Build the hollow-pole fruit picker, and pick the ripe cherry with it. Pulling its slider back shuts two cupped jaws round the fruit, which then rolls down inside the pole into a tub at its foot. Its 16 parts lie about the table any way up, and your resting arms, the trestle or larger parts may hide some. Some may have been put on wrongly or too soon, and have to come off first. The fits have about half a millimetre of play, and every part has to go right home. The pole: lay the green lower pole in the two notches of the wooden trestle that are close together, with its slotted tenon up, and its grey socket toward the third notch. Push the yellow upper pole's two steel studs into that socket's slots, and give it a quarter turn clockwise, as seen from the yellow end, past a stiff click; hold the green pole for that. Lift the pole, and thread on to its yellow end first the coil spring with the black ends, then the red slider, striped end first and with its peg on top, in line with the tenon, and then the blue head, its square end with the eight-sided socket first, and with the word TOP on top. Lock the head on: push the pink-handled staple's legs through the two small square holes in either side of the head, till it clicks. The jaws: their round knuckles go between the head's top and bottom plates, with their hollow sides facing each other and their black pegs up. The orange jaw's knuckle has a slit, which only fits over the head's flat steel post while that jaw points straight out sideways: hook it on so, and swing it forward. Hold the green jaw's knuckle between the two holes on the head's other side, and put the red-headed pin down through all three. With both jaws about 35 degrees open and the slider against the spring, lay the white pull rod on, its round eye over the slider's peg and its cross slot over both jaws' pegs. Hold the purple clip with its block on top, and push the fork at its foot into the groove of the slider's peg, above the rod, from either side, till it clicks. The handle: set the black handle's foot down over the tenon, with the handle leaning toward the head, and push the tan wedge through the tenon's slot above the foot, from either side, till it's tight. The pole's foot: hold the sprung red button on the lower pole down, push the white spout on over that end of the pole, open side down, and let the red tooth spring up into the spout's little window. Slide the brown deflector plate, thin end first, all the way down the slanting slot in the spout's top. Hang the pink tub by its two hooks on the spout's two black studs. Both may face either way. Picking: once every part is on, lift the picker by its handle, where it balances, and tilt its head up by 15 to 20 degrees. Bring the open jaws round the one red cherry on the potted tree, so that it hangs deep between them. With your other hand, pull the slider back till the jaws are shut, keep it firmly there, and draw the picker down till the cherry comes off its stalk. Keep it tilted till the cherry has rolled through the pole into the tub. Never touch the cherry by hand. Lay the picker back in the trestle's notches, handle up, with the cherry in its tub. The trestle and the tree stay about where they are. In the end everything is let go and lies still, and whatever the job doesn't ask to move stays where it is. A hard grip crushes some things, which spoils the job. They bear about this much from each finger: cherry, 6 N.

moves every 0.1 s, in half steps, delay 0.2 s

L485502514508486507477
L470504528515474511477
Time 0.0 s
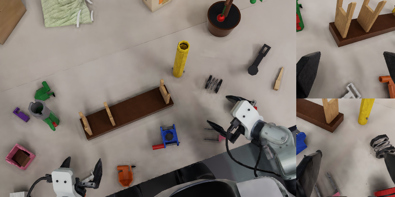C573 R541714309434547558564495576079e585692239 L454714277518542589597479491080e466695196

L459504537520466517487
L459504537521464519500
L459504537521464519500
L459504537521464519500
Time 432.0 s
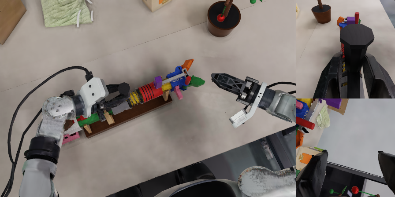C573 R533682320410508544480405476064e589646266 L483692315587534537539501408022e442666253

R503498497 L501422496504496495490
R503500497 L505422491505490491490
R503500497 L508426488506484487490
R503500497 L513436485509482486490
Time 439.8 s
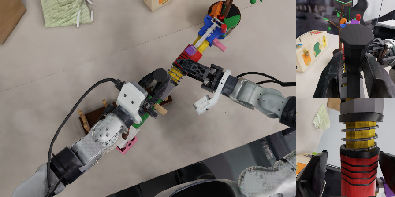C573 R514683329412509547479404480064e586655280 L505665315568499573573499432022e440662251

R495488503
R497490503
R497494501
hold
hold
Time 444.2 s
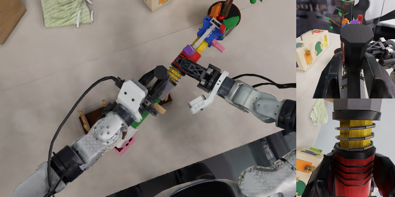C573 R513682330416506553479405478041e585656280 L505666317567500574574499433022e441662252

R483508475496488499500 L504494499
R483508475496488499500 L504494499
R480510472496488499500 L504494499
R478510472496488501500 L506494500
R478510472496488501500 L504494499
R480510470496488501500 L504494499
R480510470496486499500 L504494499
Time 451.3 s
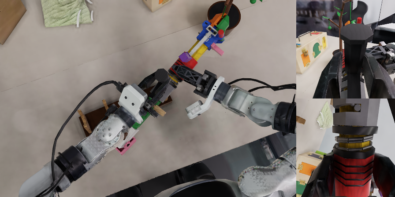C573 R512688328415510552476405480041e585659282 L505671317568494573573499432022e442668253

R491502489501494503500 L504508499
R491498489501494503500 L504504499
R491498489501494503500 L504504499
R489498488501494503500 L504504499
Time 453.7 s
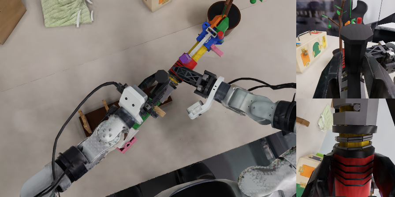C573 R512690328414510549478405480041e584659282 L506672317569494573573500431022e442669253

R509496511503506499500
R509496511503506499500
R509498511503506499500
R510498509
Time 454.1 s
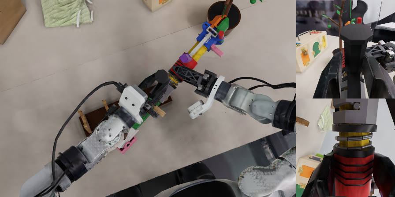C573 R512689328413510549478405480041e584659282 L505672317568495573573500431022e442669253

R508498509
R506500506
R503500505
hold
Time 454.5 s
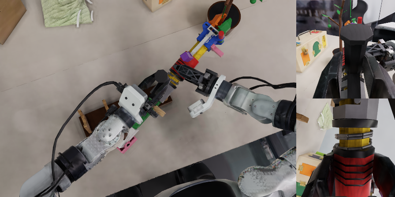C573 R513689329414510550477405479041e585659282 L505672317568495573573500431022e442669253

hold
R501500503500500500522
R502500501500500500522
R501502498500500500512
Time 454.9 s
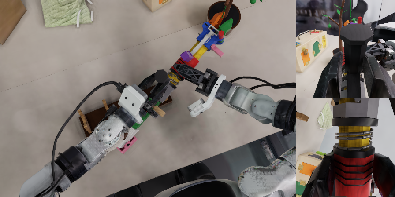C573 R513689330415509551477405479050e585659282 L505673317568495573573500431022e442669253

R501504498 L500494500
R503504499 L500496500
R501506498 L500496500
R524502485 L500496500
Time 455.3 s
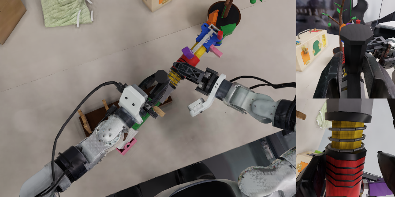C573 R513688330415509551477405479062e585658281 L505673317568496573573500432022e442669253

R544498474
R547498465
R526504473
R519506475
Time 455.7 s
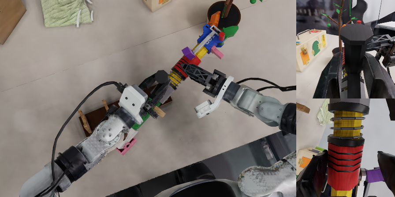C573 R519687327416508553477405478062e587656278 L506673317569496572572499431022e442669253

R522508478
R526510477 L500496500
R519512479 L500496500
R516512482494498498500 L498496499
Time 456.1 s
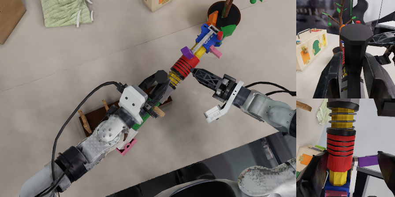C573 R523686324415507552478405477062e588652274 L505673317568496573573499432022e442669253

R516512484494498498500 L500496500
R515512486495498496500
R515514486495500496500
R515514486495500496500
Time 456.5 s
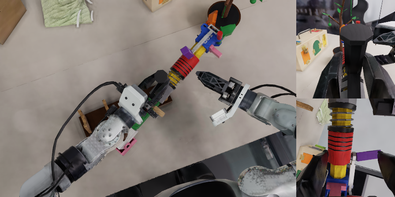C573 R526685322415506552479405477062e589651271 L505673317568496573573499432022e442669253

R510516489
R507514492
R504516495494500498500
R504516495494500498500
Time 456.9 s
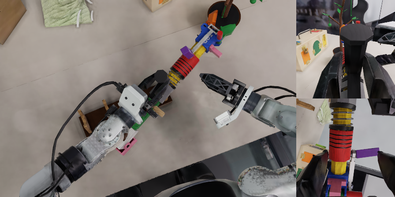C573 R527685321415506552479405477062e589649270 L505673317568496573573499432022e442669253

R504516495495500496500
R503516497495500496500
R503512497
R503508499
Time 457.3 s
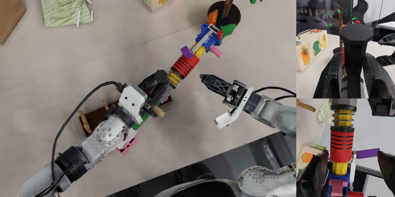C573 R527686321414507551479405478062e589650270 L505673317568496573573499432022e442669253

R501504498
hold
hold
hold
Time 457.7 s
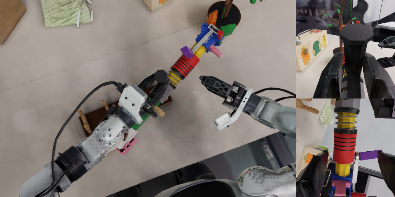C573 R527687320414508551478405479062e589650270 L505673317568495573573499432022e441668252

R506500500 L483498488497500503490
R513498500 L468496475491502508490
R517496499 L459494466488506511490
R519496500 L463496465486510512490
R517496499 L464500469486514510490
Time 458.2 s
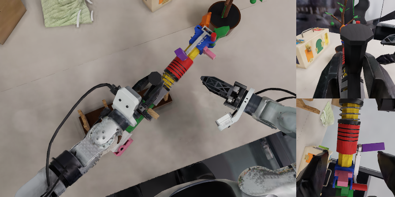C573 R529687320414509551478405479062e589649269 L500672315568500573573500432022e439665248

R518496497 L459504476486514512490
R518496497 L458508486486516510490
R519496500 L454512498489516509490
R519496500 L454514504489518507490
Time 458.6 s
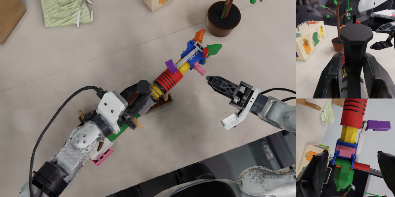C573 R532686320414509551478405479062e590648268 L494671309575510565566501425022e437660241

R519496500 L455516509491518508490
R518498497 L458518512491518508490
R519498500 L462524515491518508490
R519496500 L467532519491516508490
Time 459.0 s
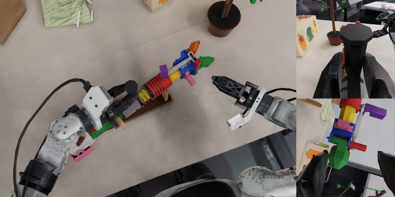C573 R535685320414508551478405479062e590647266 L488673310582515555555500417022e438659242

R517496499 L472532520494514504490
R513496500 L478526516495510503490
R511498499 L483520513497506501490
R510498501 L486520512495504503490
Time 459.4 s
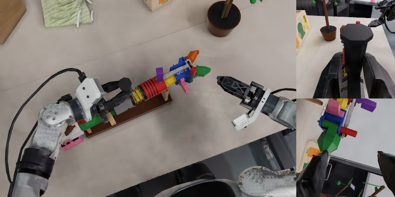C573 R537685319414508550478405479062e590646265 L485677313588519544545500411022e439661248

R510498501 L490520511496504501490
R508498501 L490520511496504501490
R508498501 L490518511
R508498501 L490518511497502501490
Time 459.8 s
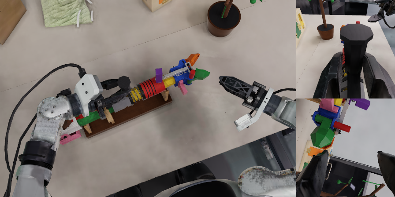C573 R538685319414508550478405479062e589646265 L484680315590520540541500409022e441664251

R508500502 L491514510
R506500502 L492508506
R504500501 L491504501
L494504500
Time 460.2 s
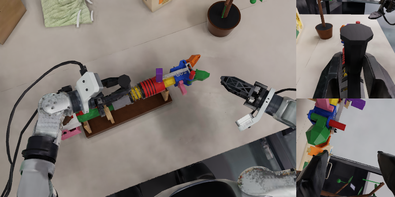C573 R539685319414508550478405479062e589646265 L484682316590520538539501408022e442665254

L494504500
L491504501
L494502500
L496502501
hold
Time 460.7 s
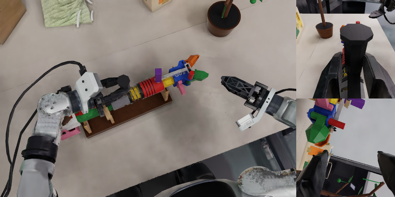C573 R539685319414508550478405479062e589646265 L484682316590521538539500408022e442665254

hold
hold
hold
L496500499
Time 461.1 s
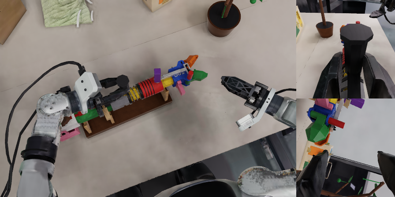C573 R540685319414508551478405479062e589645265 L483682316590520539540499408022e442665254

L495500496501502498490
L495502496
L496502499
L500502500
L502502501
L504504499
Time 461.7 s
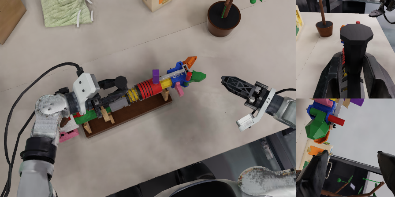C573 R540685319414508551478405479062e589645265 L482683316590520539540498408022e442666253

L504504501
L504510501
L502514501
L502514501
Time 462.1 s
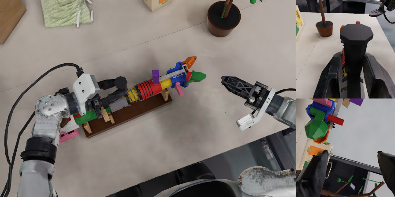C573 R540685319414508551478405479062e589645265 L482684316590520538539498408022e442666253

L503516499
L503516499
L503516499
L502516501
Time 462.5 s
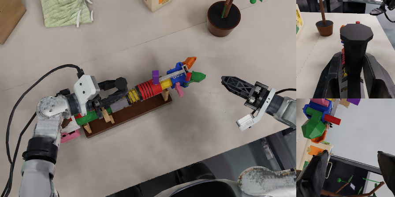C573 R540685319414508551478405479062e589645265 L482686316590519539540498408022e442668254

L503518499
L503516499
L503516499
L504516499
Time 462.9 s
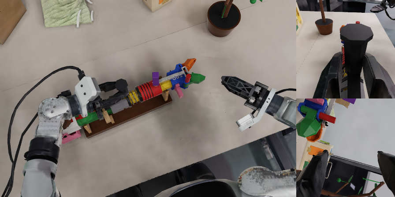C573 R540685319414508551478405479062e589645265 L482689316590519539540498408022e442669254

L502516501
L502516501
L503518499
L501518498
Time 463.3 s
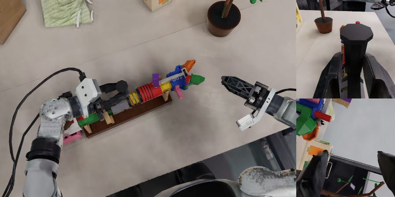C573 R540685319414508551478405479062e589645265 L482691316590519538539498408022e443670255

L501512498
L500510500
L500510500
L500510500
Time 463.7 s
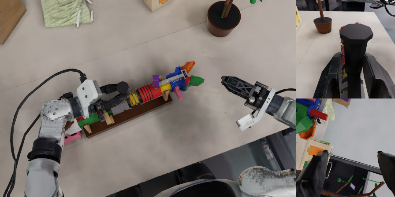C573 R540685319414508551478405479062e589645265 L483692315591518538538499408022e443671255

L500510500
L500510500
L500510500
L500500500500500500490
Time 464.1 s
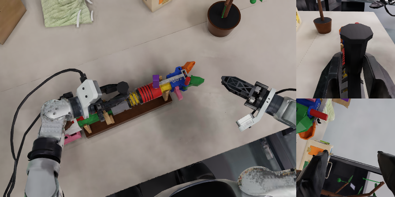C573 R540685319414508551478405479062e589645265 L483692315591518537538499408022e443671255

hold
hold
hold
L500500500500500500540
L500500500500500500540
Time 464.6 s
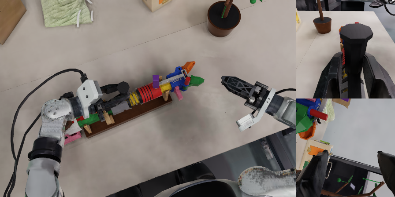C573 R540685319414508551478405479062e589645265 L483692315591518537538500407022e443671255

L501500498500502500532
L501502496498502499512
hold
hold
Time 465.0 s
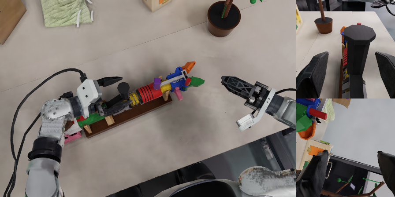C573 R540685319414508551478405479062e589645265 L482692316591518538539500408060e443671255

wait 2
L474490489
L448480479500498500500
L437474475
L436478471499492502500
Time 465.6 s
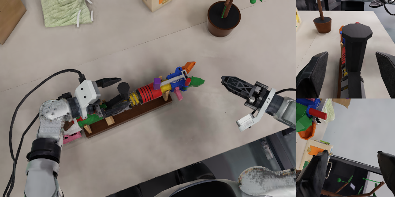C573 R540685319414508551478405479062e589645265 L479691314591519538538500408060e442670253

L433482468497486503500
L435486468496484505500
L441488468494482504500
L435492466494478504500
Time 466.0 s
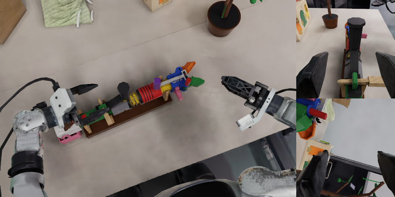C573 R540685319414508551478405479062e589645265 L466687309587522545546500411060e439667246

L437494467494478504500
L437496467494478506500
L437494467496478507500
L439496468494478506500
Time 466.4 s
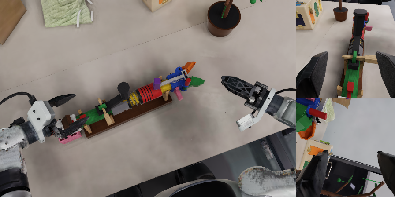C573 R540685319414508551478405479062e589645265 L454686303579527555557499418060e437663238

L461500479495486503500
L466500483497488503500
L466502483497486503500
L462502481497486503500
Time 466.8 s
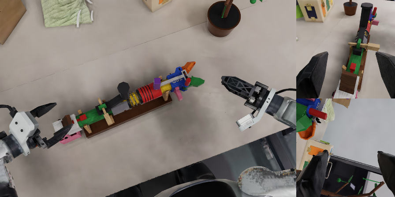C573 R540685319414508551478405479062e589645265 L446685298573530562565500424060e436660233

L469502486497488503500
L475502488497490503500
L477502488497490503500
L478504489497492501500
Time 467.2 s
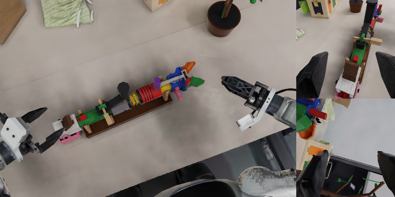C573 R540685319414508551478405479062e589645265 L441684296568533566570500428060e437659231

L478504491497492501500
L476502490497492501500
L480502491497492501500
L485504493497494501500
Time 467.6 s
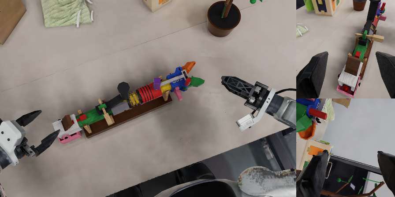C573 R540685319414508551478405479062e589645265 L439684295565534568572500431060e437659230

L489504494
L493504496
L493504496
L493504496
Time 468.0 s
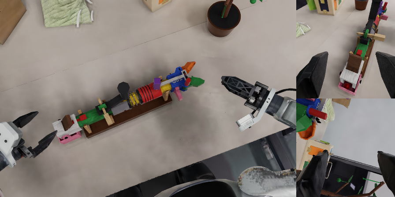C573 R540685319414508551478405479062e589645265 L438684294564534569573500432060e437659229

L497504497
L496502499
hold
hold
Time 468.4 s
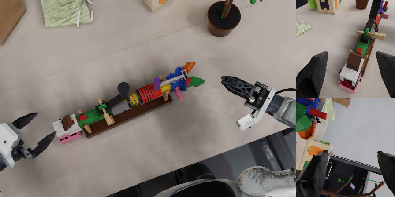C573 R540685319414508551478405479062e589645265 L437685294564535569574500432060e437659229

hold
hold
L518506504494506513510
L535514507488512525510
L552520508480518536506
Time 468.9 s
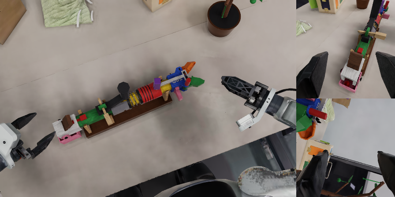C573 R540685319414508551478405479062e589645265 L437684294563536569574500433064e437658229

L552524508478518537500
L552524508479516537500
L549524510481516538500
L550522508481518538500
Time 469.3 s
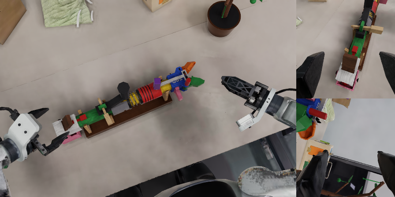C573 R540685319414508551478405479062e589645265 L446687296560556558566507425069e437655229

L549520510481518540500
L549520510481518540500
L547520511481516540500
L529514507487510527500
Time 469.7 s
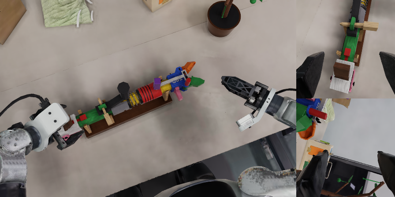C573 R540685319414508551478405479062e589645265 L455691298551573544556511418069e438653232

L523510507490510524500
L523508507492510525500
L529506509492512525500
L515506505494506517500
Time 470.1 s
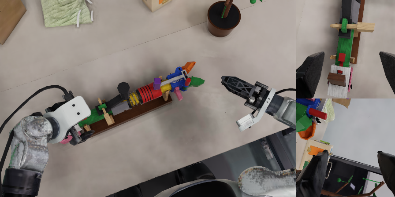C573 R540685319414508551478405479062e589645265 L461693299542584534548511413069e438652238

L511504506495506515500
L513502506497506516500
L517502507497508516500
L513504506497508516500
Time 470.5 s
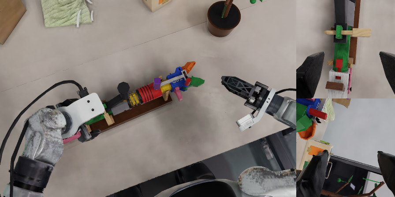C573 R540685319414508551478405479062e589645265 L465694300536589529544511411069e439651242

L512502508497508516500
L512502508497508516500
L509498505498506512500
L503498505501504509500
